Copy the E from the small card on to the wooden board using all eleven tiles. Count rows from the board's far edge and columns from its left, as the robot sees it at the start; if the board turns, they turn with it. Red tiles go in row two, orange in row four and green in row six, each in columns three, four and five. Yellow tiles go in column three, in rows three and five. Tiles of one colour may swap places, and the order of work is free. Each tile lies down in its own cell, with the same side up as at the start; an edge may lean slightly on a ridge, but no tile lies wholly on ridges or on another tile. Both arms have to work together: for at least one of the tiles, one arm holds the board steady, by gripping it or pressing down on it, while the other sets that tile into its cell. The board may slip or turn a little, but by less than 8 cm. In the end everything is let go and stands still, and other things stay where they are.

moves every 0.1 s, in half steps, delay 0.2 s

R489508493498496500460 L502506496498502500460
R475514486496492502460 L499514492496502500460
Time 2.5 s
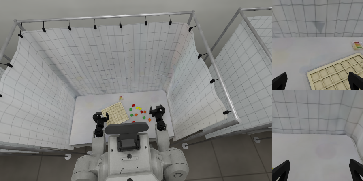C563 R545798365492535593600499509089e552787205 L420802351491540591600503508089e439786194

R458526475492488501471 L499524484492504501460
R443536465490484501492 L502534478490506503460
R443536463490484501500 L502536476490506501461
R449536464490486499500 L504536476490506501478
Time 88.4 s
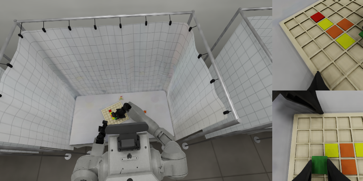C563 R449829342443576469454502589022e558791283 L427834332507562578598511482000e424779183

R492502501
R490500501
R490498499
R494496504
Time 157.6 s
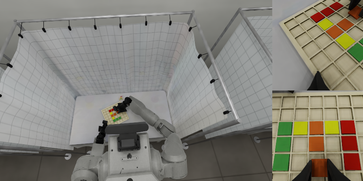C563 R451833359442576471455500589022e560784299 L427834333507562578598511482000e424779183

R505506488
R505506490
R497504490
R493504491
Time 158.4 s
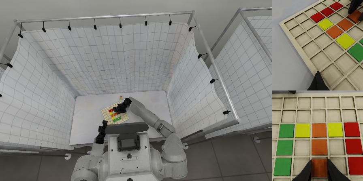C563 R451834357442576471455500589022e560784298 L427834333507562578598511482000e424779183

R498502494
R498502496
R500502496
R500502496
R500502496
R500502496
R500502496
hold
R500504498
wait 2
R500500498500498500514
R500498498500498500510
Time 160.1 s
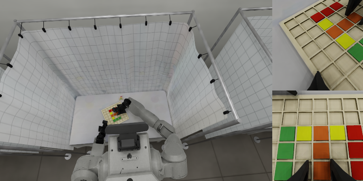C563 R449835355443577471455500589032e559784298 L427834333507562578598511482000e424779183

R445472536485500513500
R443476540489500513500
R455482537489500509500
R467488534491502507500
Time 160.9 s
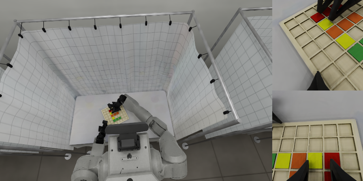C563 R435832360437565459453510588032e543782304 L427834333507562578598511482000e424779183

R490490521
R488490523498502504500
R484486523498502506500
R486486523
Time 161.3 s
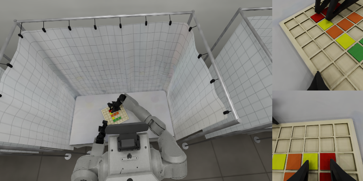C563 R434833361436564457454512588032e541781305 L427834333507562578598511482000e424779183

R494488520
R499486518
R501488516
R503488516
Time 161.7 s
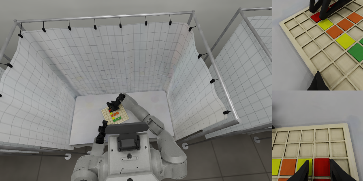C563 R431833362435562457454513588032e538780306 L427834333507562578598511482000e424779183

R501490512
R502494506
R500498500
hold
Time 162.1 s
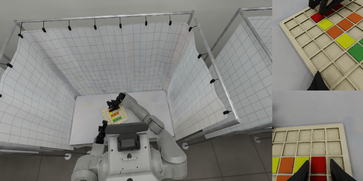C563 R432831364434562458454512588032e538780307 L427834333507562578598511482000e424779183

hold
R502506498
R500512494
R501514492
R501514490
R501516490
R501518490
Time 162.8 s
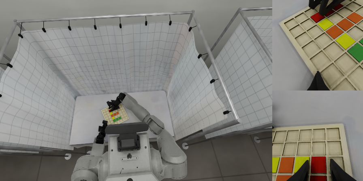C563 R432832364434562457454511588032e538780306 L427834333507562578598511482000e424779183

R500512494
R500508496
R500506498
R500504498
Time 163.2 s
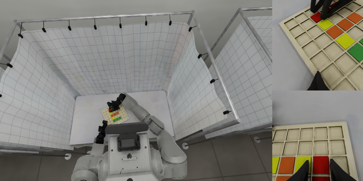C563 R432834363434561457454512588032e538780306 L427834333507562578598511482000e424779183

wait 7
R498502502
R498504504
R498502504498500500489
R498502504498500500489
R500502502500500500494
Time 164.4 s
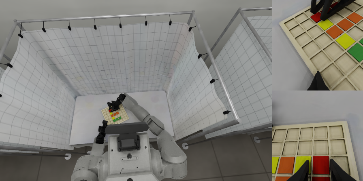C563 R432834363434561457454512588029e538780306 L427834333507562578598511482000e424779183

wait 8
R500496500
R500492500
R500486498
R498482498
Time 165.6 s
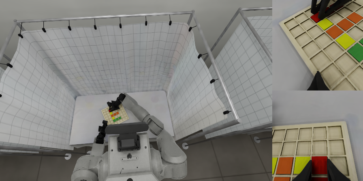C563 R432834363434561457454512588022e537780306 L427834333507562578598511482000e424779183

R498476498500500504500
R500474500499502508500
R508464499501506518500
R520458502502510526500
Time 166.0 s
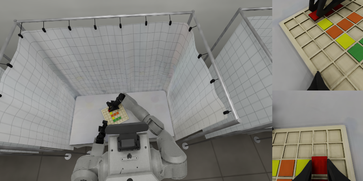C563 R431831362433561457454511588022e538781305 L427834333507562578598511482000e424779183

R528456498501510532500
R530456496501510534500
R527456494503512534500
R525456494503512534500
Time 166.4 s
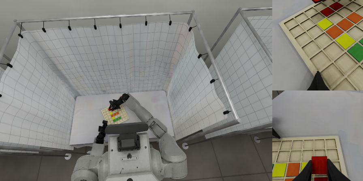C563 R434822363420548463458501591022e544784300 L427834333507562578598511482000e424779183

R521468494501510532500
R516478495502510530500
R510490495502506522500
R507496492501504514500
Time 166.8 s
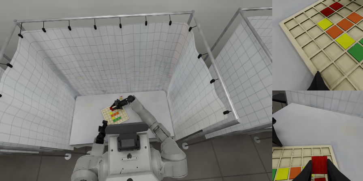C563 R438815363409529471466489594022e550788291 L427834333507562578598511482000e424779183

R502496498500502506500
R502494504
R500494502
R500494502
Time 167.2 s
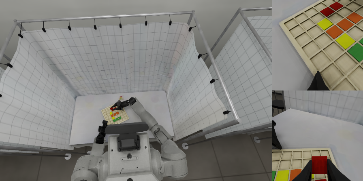C563 R440815362406522473470486594022e550790287 L427834333507562578598511482000e424779183

R500492502
R500494502
hold
hold
hold
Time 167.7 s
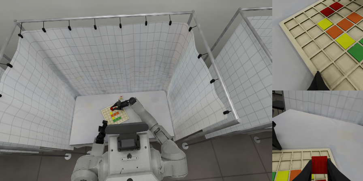C563 R439814362406521473470486594022e550790287 L427834333507562578598511482000e424779183

L500496500
L500488502
L502482506500500494500
L503478510501498486500
L506464523504498474500
L507450533507496466500
L507436541509496463500
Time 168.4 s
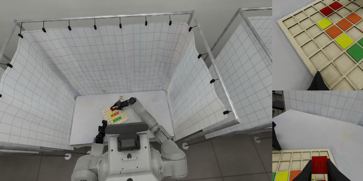C563 R439814362406521473470486594022e550790287 L428834332511564576598504482000e424779184

L504426546509494463500
L506422547509494463524
L506424547511494465524
L505430544511494465518
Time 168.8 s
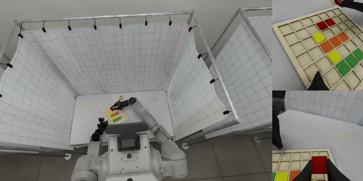C563 R439814362406521473470486594022e550790287 L430827337526559576596476485003e428782188

L505436544509494465500
L505450544509494465500
L505460544509494463500e515518539
L503476540507494462500e509516537
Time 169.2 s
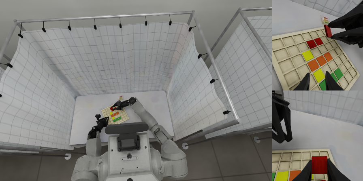C563 R439814362406521473470486594022e550790287 L432817344538548579587452488023e434786194

L499484536507494466500
L494486528505494482500
L500484526505496482500e495506518
L500482524508496481500e485506515
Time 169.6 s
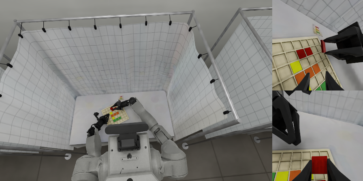C563 R439814362406521473470486594022e550790287 L433815350546537581572432489023e437789201

L494486524505496482500
L492486519505496490500
L496482520505496484500
L498482522508494479500e485504511
